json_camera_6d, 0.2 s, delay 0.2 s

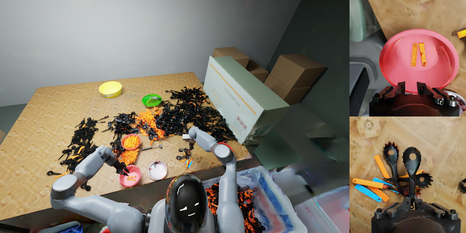R 147 317 1401, -4 63 78, 1 -78 63, 8. L -374 466 1183, 44 71 55, 11 -65 76, 23. Camera 1310, 3 -70 -71
{"right": {"position": [0.147, 0.317, 1.401], "rotation": [-0.999, -0.028, -0.023, 0.007, -0.776, 0.631], "gripper": 0.008}, "left": {"position": [-0.374, 0.466, 1.183], "rotation": [-0.893, 0.270, 0.359, 0.108, -0.645, 0.756], "gripper": 0.023}}

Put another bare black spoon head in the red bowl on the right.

{"right": {"position": [0.189, 0.312, 1.392], "rotation": [-0.995, -0.097, 0.035, 0.098, -0.777, 0.622], "gripper": 0.000}, "left": {"position": [-0.375, 0.466, 1.183], "rotation": [-0.893, 0.271, 0.358, 0.108, -0.645, 0.756], "gripper": 0.024}}
